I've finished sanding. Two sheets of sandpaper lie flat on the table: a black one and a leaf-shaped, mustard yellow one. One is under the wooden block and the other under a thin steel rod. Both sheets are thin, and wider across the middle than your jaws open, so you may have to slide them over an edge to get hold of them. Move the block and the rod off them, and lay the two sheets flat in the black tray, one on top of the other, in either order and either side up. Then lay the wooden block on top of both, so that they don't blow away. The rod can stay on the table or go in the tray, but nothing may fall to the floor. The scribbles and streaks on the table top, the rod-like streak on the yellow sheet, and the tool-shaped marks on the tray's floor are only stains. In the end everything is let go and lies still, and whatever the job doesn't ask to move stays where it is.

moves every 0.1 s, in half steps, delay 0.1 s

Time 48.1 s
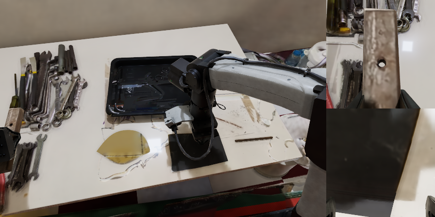C558 R532644316504598483482517597080 L411616301487578562599502517030

R497490499
R497492499
R497494499
R500496500
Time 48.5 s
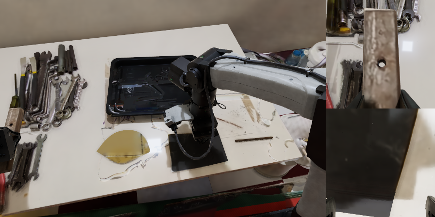C558 R531643316503599483482517597080 L411616301487578562599502517030

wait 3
R497514499
R494526497
R494538494
R497550490
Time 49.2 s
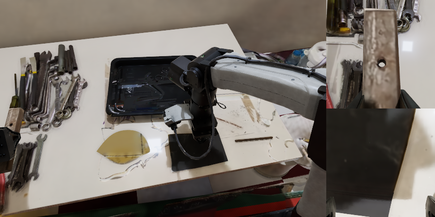C558 R531643317502599485482515597080 L411616301487578562599502517030

R501556486495500496500
R503556485493500495500
R506554483492500493500
R507552484492502493500
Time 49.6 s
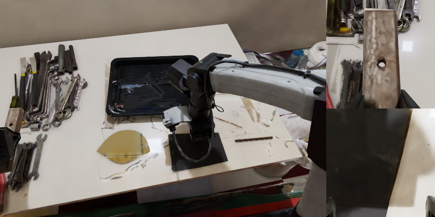C558 R530646318500599487481513597080 L411616301487578562599502517030

R509552483491500492500
R509552483491500492500
R507552484491500492500
R509550483491500492500
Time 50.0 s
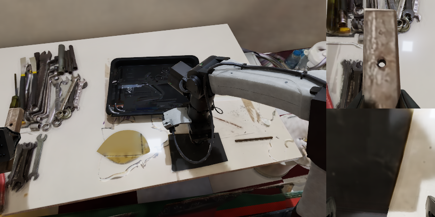C558 R529648318499599487481513597080 L411616301487578562599502517030

R509550483491500492500
R509550483492502491500
R511548478492502491500
R512544473491500492500
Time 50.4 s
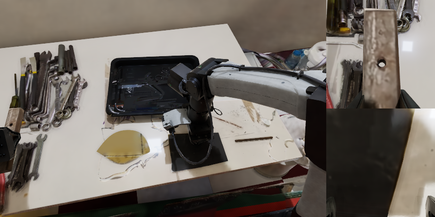C558 R529650318499599487482513597080 L411616301487578562599502517030

R513540465491500492500
R512536461493500492500
R512530452494500494500
R512522447495502496500
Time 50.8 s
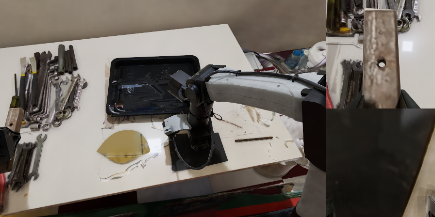C558 R531653314502599484481516597080 L411616301487578562599502517030

R512512447
R510510448
R509512463
R510514465
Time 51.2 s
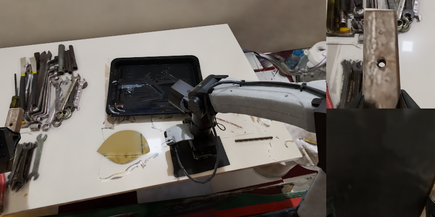C558 R532653307502599484481516597080 L411616301487578562599502517030

R510516465
R511514462
R508514470
R509514474
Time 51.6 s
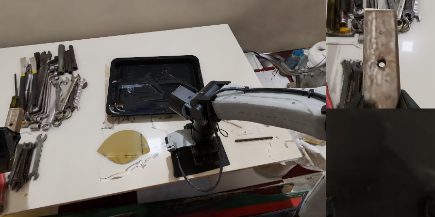C558 R533654302502599484481517597080 L411616301487578562599502517030

R508514477
R509514472
R508514473
R509514472
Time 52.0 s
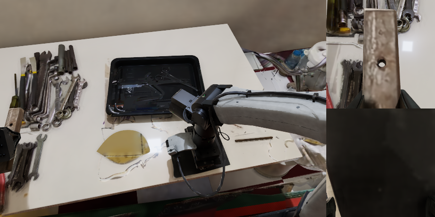C558 R533654300502599484482516597080 L411616301487578562599502517030

R508514477
R507514484
R507514487
R506514490
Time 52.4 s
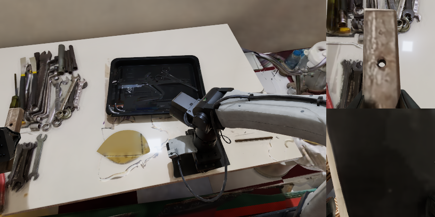C558 R533653298502599484482517597080 L411616301487578562599502517030

R506514490
R506514490
R506512490
R506512490
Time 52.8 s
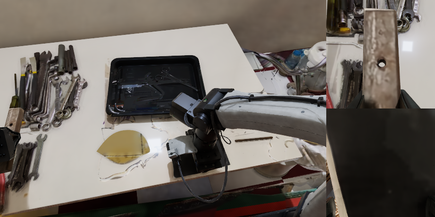C558 R533654298501599484482516597080 L411616301487578562599502517030

R506512490
R507512489
R506510490
R506510490495498496500
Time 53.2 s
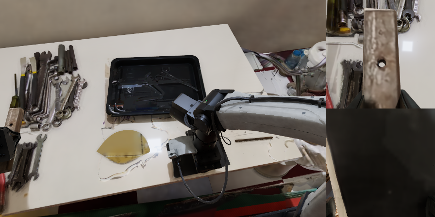C558 R533654298501599485483515597080 L411616301487578562599502517030

R507510492495498496500
R502510503495498496500
R495510516
R493502525
R492494534
R492476534
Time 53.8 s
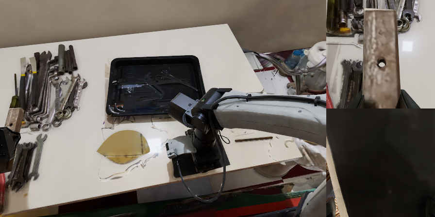C558 R533654298504599483483517597080 L411616301487578562599502517030

R490458540
R490432524509500504474
R493414504513500507474
R495428491530502508488
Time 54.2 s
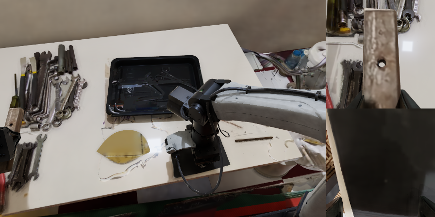C558 R533649299506598481483520596061 L411616301487578562599502517030

R488446491546504513500
R501476481552508507500
R513496479551514501500
R516500479555518499500
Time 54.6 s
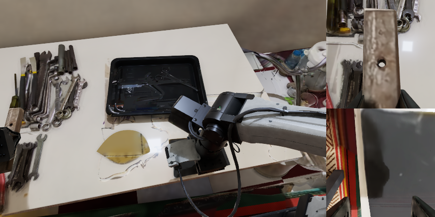C558 R532642292498600499480501598055 L411616302487578562599502517030

R513496483557518503500
R513494486560520505500
R511492491561522507500
R509490492562522508500
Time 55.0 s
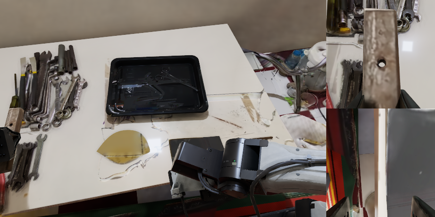C558 R533645283498597522480478595055 L411616302487578562599502517030

R506486494563524510500
R503484494563522515500
R499482494564522516500
R501488497564522516500
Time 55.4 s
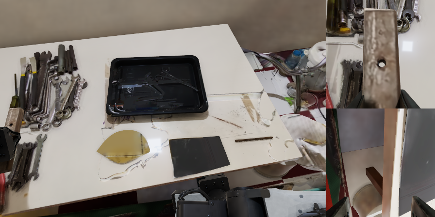C558 R535646276497588547483453587055 L411616302487578562599502517030

R500492500565522518500
R498494501566520520500
R493496499566516523500
R484502504563512526500
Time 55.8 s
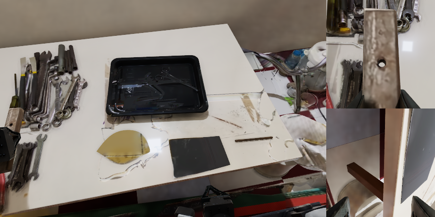C558 R538649272500571570486431571055 L411616302487578562599502517030

R472506507561508530500
R463508516556502530500
R460510523552498531500
R461500520536496528500
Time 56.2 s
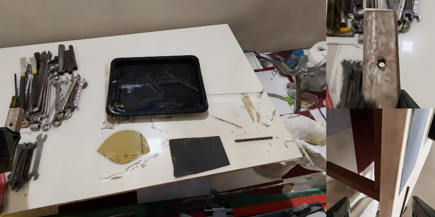C558 R540654273502548588489413548055 L411616302487578562599502517030

R459490521523494524500
R460486523514494520500
R464488525511494515500
R473488529509496508500
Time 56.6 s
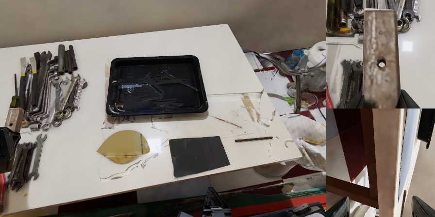C558 R538656276498540592498408540055 L411616302487578562599502517030

R478486531508494502500
R479486528508494502500
R479482528508494502500
R478480526508494502500
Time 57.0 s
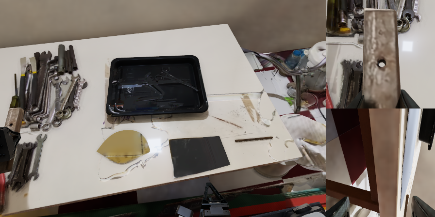C558 R538657278498540592498408540055 L411616302487578562599502517030

R480478521508494502500
R478478515510494501500
R479480512509494504500
R478480510507496505500
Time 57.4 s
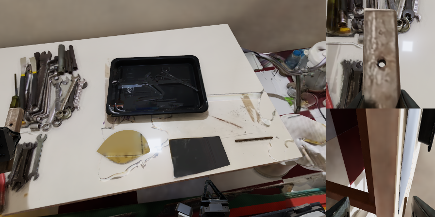C558 R538657280498540592496408540055 L411616302487578562599502517030

R478480510507496505500
R478480510508496507500
R479484507506496506500
R483488503505498504500
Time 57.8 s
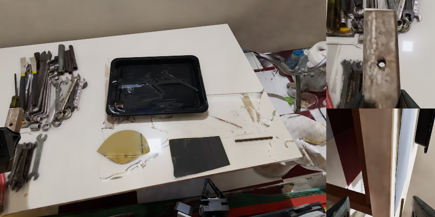C558 R537655281497538592496408538055 L411616302487578562599502517030

R487492501
R490498499
hold
hold
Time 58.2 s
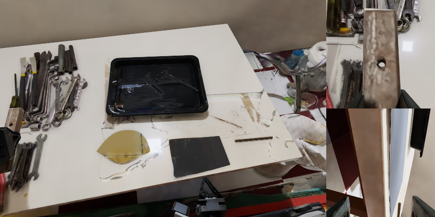C558 R535654281495536593498407536055 L411616302487578562599502517030

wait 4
R503472498484500500500
R503444498469500499500
R505428502456500495500
R513438507451496486500
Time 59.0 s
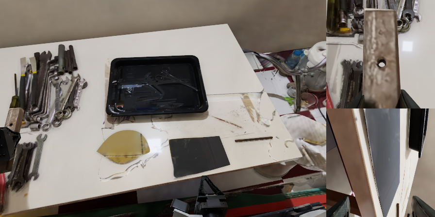C558 R533647281494544589505411544055 L411616302487578562599502517030

R516472512448490477540
R513492511447486475540
R508510514444482474518
R499516514443480480500
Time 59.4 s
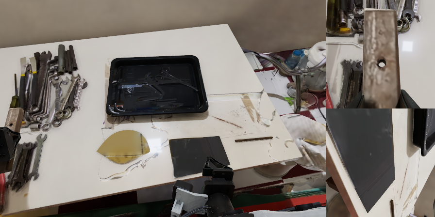C558 R535639286497564576504424564094 L411616302487578562599502517030

R493516516442478482500
R484514516442474487500
R479512516441474492500
R477512516440474495500
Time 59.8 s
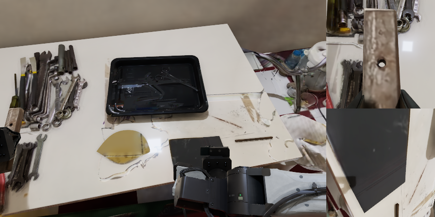C558 R537640292502582557498443582094 L411616302487578562599502517030

R474510515439474498500
R476514511438474496500
R478518510438474496500
R474516510438474500500
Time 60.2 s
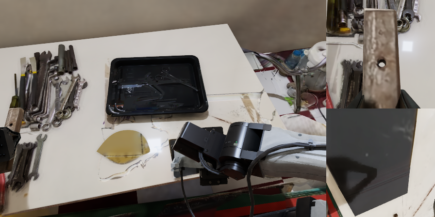C558 R536640299503595532494468595094 L411616302487578562599502517030

R472514511440476504500
R471512514441476506500
R472516511444478506500
R471520514447480507500
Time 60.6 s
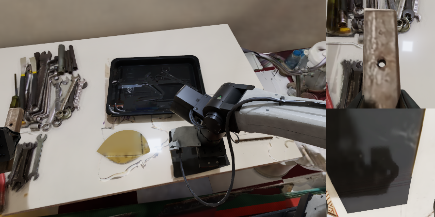C558 R535642305506600506490495599094 L411616302487578562599502517030

R470534512462482510500
R471542510476486511500
R476538502485488511500
R477534499490492510500
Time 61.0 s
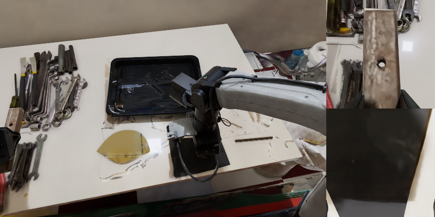C558 R534646309507599489486512598094 L411616302487578562599502517030

R480532497492494509500
R486526492492494507500
R490528487491494505500
R494530485490494503500
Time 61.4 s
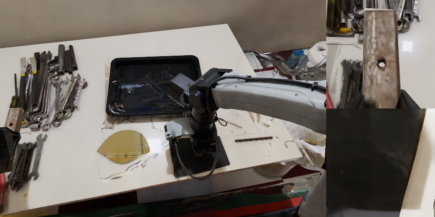C558 R532649311504599491484510598094 L411616302487578562599502517030

R496532481488494502500
R500534479488496502500
R498534480488496502500
R498532480488496502500
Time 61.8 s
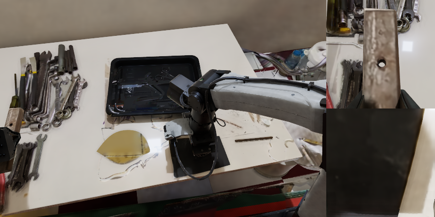C558 R532650311504599491484510598094 L411616302487578562599502517030

R497532479488496502500
R499532478488496502500
R499530478488496502500
R499528478488496502500
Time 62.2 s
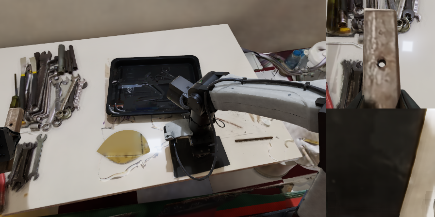C558 R532652311504599490484510598094 L411616302487578562599502517030

R497526479489496501500
R497524479489496501500
R497524479489496501500
R499522478489496501500
R499522478489496501500
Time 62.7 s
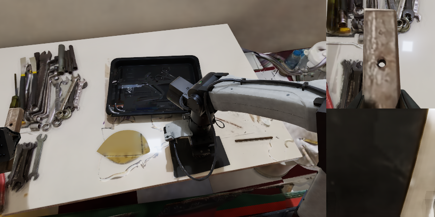C558 R532653311504599490484510598094 L411616302487578562599502517030

R498518480490496503500
R496510489493496504500
R495506491495496503500
R495506491495496503500
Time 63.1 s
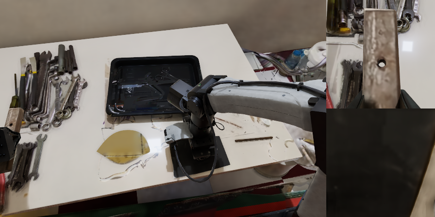C558 R532654310504599488484513598094 L411616302487578562599502517030

R497506483495496503500
R498506476495496503500
R499506470495496503500
R503506464494498501500
R503506457494498501500
R505506451493498499500
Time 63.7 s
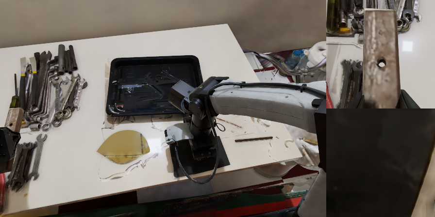C558 R532655309503599489483511598094 L411616302487578562599502517030

R505504451491498500500
R505504451491500500500
R505504451491500500500
R505504451492500498500
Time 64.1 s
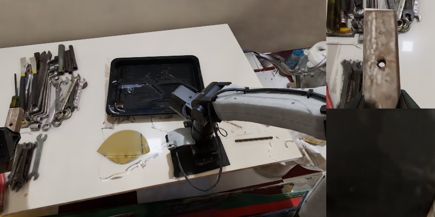C558 R533655306502599490482511598094 L411616302487578562599502517030

R505506451492502498500
R505506451493502499500
R507504452491502500500
R507504452490502499500
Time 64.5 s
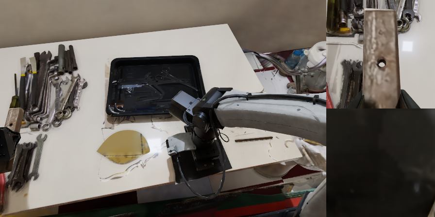C558 R533655302503599490482510598094 L411616302487578562599502517030

R506504458490502499500
R505506460493502499500
R506506458493500499500
R507504459492500498500
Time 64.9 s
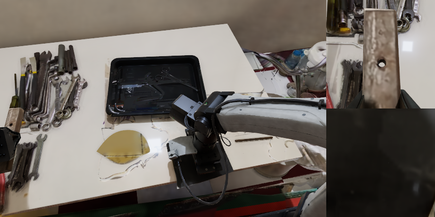C558 R534655299502599490482510598094 L411616302487578562599502517030

R505504465490502499500
R504504470491502500500
R504504470491500500500
R504504470491500500500
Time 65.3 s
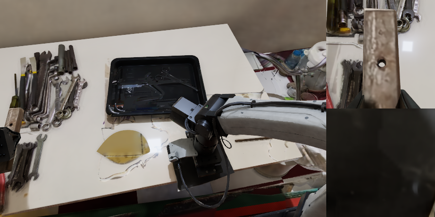C558 R534655298502599490482510598094 L411616302487578562599502517030

R505504472491500500500
R505504472490500499500
R502504476493500499500
R501504481493500499500
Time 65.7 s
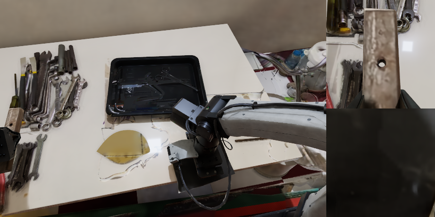C558 R534655297502599490482511598094 L411616302487578562599502517030

R502504483493500499500
R502504487495500498500
R502504487495500498500
R499504503495500498500
R497504520495500498500
R495500528
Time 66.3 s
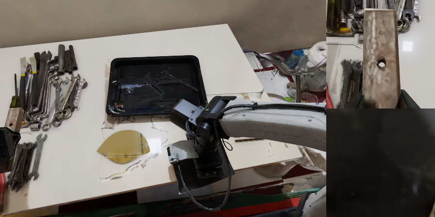C558 R534655297502599489482511598094 L411616302487578562599502517030

R492494534
R492478539
R492460543
R491432528511498503460
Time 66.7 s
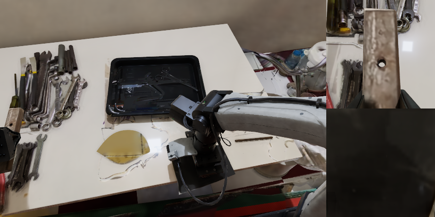C558 R534654297504598482483518597094 L411616302487578562599502517030

R487406514518498508460
R486420503535500510482
R478436501553502516500
R491466492559508510500
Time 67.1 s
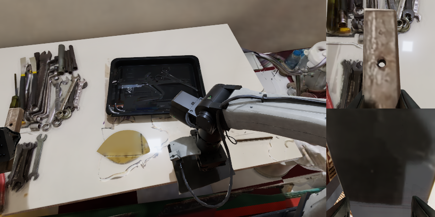C558 R534645293503599486481514597055 L411616302487578562599502517030

R502486487560512505500
R504490491562516504500
R502486496566518507500
R500480500567520508500
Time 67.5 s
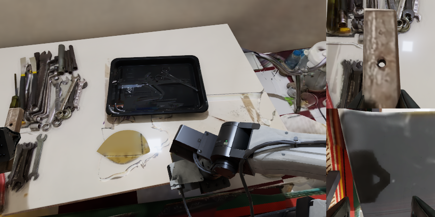C558 R533646285499600509478491597055 L411616302487578562599502517030

R498478501569522512500
R494476501571522515500
R489474501570524518500
R486470503570522522500
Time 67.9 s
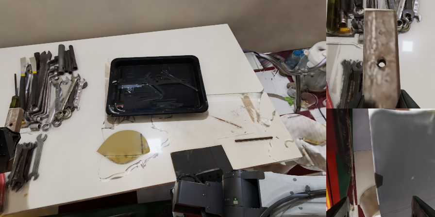C558 R535648276499593538479463590055 L411616302487578562599502517030

R483472503571522524500
R486478503570522522500
R481478504569520525500
R476482507570516530500
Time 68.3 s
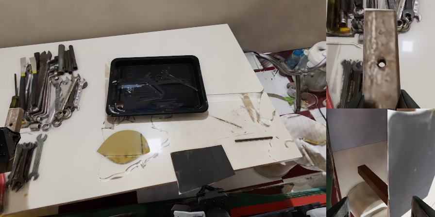C558 R536650271500578562482439577055 L411616302487578562599502517030

R466484501568510535500
R457490506565506537500
R448496506562502541500
R447498521555498540500
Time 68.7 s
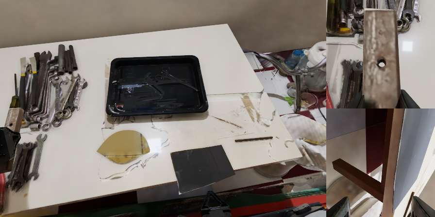C558 R538653271502559581484420558055 L411616302487578562599502517030

R445498529547494538500
R446488526533492534500
R445482524521492529500
R447480528515492526500
